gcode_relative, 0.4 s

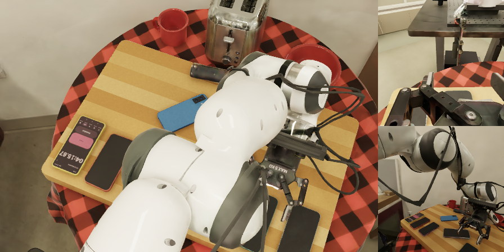R 457 -143 167, -93 -4 -38, -4 100 -2, 88. Camera 98 -146 1146, 43 21 -88, 44 -90 0

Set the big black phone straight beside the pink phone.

G91 G1 X40.0 Y44.7 Z-15.1 A-0.5 B-18.4 C-20.0 S87.8
